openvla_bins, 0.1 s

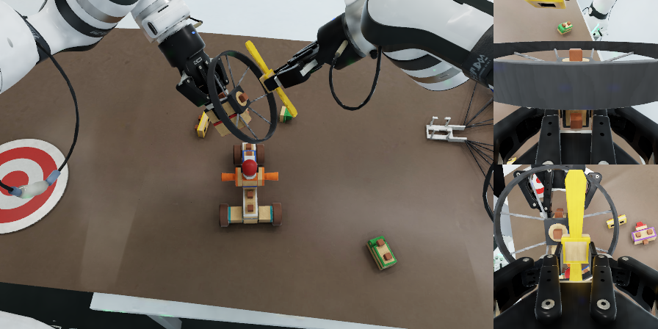R 51 -153 703, -72 29 63, 41 -56 72, 31. L -44 -107 753, 54 79 29, -39 54 -74, 32. Camera 859, -1 -49 -87

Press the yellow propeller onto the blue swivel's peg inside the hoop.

126 129 129 127 128 128 1 130 127 127 128 128 128 1
